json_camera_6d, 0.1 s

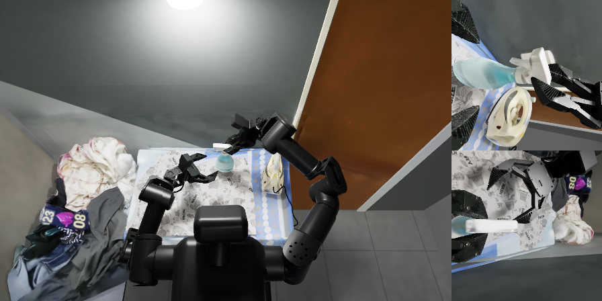R 0 -9 1267, -65 35 67, 8 -85 52, 21. L -50 59 1316, 76 -28 59, 58 70 -42, 95. Camera 1332, -2 -51 -86
{"right": {"position": [0.000, -0.009, 1.267], "rotation": [-0.753, -0.391, -0.529, 0.079, -0.852, 0.518], "gripper": 0.021}, "left": {"position": [-0.050, 0.059, 1.316], "rotation": [0.293, -0.661, -0.691, 0.579, 0.698, -0.421], "gripper": 0.095}}

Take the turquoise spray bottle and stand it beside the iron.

{"right": {"position": [0.000, -0.009, 1.267], "rotation": [-0.753, -0.391, -0.528, 0.080, -0.852, 0.517], "gripper": 0.000}, "left": {"position": [-0.050, 0.061, 1.317], "rotation": [0.293, -0.666, -0.686, 0.580, 0.694, -0.426], "gripper": 0.095}}
